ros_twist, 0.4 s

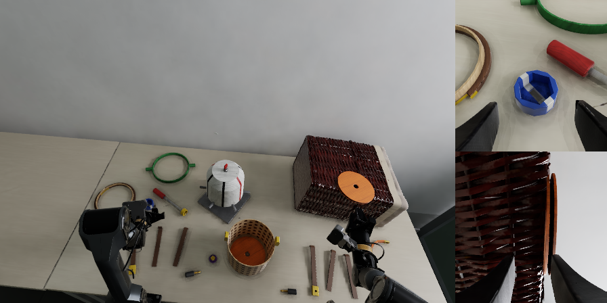R 311 -409 196, 98 -20 -7, 5 -11 99, 29. L 347 373 45, 81 17 -56, 21 -98 0, 63. Camera -111 36 962, 66 2 -75, 6 -100 3

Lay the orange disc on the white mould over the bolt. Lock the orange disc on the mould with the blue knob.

right_twist: {linear: {x: 0.000, y: 0.001, z: 0.001}, angular: {x: 0.00, y: -0.01, z: -0.01}}
right_gripper: {position: 0.028}
left_twist: {linear: {x: 0.001, y: 0.000, z: 0.001}, angular: {x: 0.00, y: 0.00, z: 0.00}}
left_gripper: {position: 0.064}
